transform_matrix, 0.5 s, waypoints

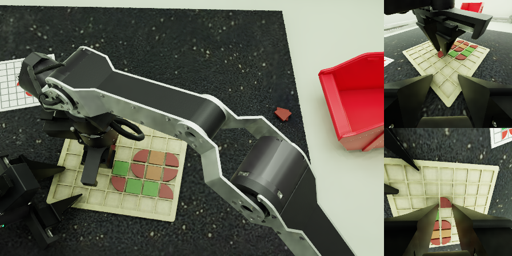R 298 65 19, 7 -8 -99, 98 -18 9, 28. L 239 133 14, 47 -66 -58, -83 -55 -5, 53. Camera 9 3 691, 44 -11 -89, -5 -99 10
right matrix: 0.189 0.979 0.073 0.298 0.979 -0.183 -0.085 0.065 -0.070 0.087 -0.994 0.019; gripper: 0.028
left matrix: 0.284 -0.833 0.474 0.239 -0.508 -0.550 -0.663 0.133 0.813 -0.052 -0.580 0.014; gripper: 0.053

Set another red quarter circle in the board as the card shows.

right matrix: 0.198 0.978 0.065 0.297 0.978 -0.192 -0.081 0.062 -0.067 0.080 -0.995 0.029; gripper: 0.030
left matrix: 0.372 -0.824 0.428 0.223 -0.549 -0.567 -0.614 0.145 0.749 -0.006 -0.663 -0.008
